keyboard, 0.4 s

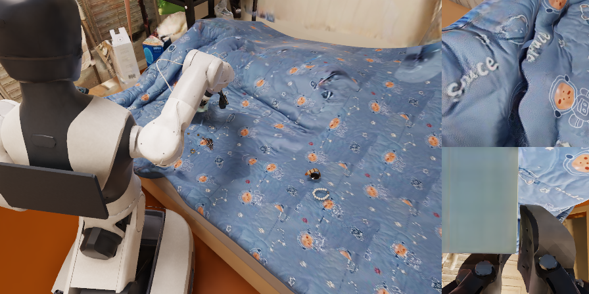R -118 853 1038, -51 84 17, -12 13 -98, 2. L -600 823 1006, 23 27 93, 97 0 -24, 126. Camera 1012, 0 75 66, 100 0 0

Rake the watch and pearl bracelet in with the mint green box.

R> a4 r1 w1 j1 x2
